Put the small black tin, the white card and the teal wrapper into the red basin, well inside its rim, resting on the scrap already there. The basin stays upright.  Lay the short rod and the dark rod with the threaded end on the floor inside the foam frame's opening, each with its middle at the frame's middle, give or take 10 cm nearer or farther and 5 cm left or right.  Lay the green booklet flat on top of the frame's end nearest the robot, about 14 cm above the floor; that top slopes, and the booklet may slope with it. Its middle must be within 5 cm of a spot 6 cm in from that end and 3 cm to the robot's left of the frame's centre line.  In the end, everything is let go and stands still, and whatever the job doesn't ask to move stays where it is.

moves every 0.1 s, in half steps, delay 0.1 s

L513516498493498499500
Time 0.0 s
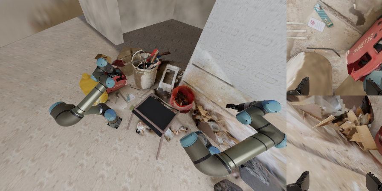C553 R695690355516588544407499536088 L429687455517587546406501534088

L539556489475494502500
L573604474452486506500
L592636453438480512500
L591636439437474517500
L570616436447476520500
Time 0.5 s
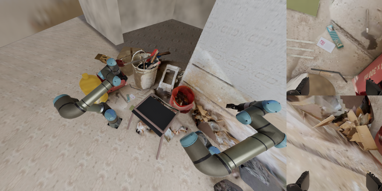C553 R695690355516588544407499536088 L442705450510597520403505524088

L544578453463482518500
L518534476484492510500
L505508494496498502500
hold
hold
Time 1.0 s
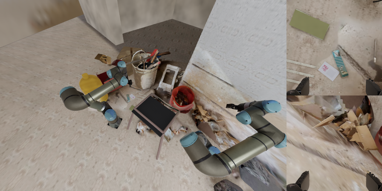C553 R695690355516588544407499536088 L450718442500600500401500513088

hold
hold
L505510504500496500500
L517534520500486500500
L532570539499472502500
L543608554499458502500
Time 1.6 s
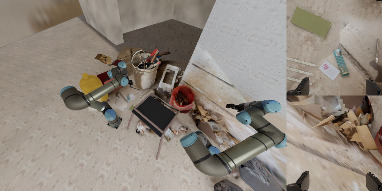C553 R695690355516588544407499536088 L452721444500600501400500508088

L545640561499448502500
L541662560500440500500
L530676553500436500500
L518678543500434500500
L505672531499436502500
